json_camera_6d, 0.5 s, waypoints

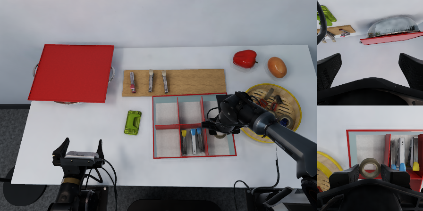R 213 88 780, 7 40 91, -100 5 5, 46. L -242 122 733, 1 -71 70, -100 -6 -5, 100. Camera 854, -5 -38 -92
{"right": {"position": [0.213, 0.088, 0.780], "rotation": [0.022, 0.915, -0.402, -0.997, 0.047, 0.053], "gripper": 0.046}, "left": {"position": [-0.242, 0.122, 0.733], "rotation": [-0.075, 0.698, 0.712, -0.997, -0.061, -0.046], "gripper": 0.100}}

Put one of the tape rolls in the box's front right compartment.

{"right": {"position": [0.218, 0.105, 0.834], "rotation": [0.024, 0.917, -0.397, -0.997, 0.049, 0.055], "gripper": 0.000}, "left": {"position": [-0.242, 0.122, 0.732], "rotation": [-0.074, 0.697, 0.713, -0.997, -0.061, -0.045], "gripper": 0.100}}
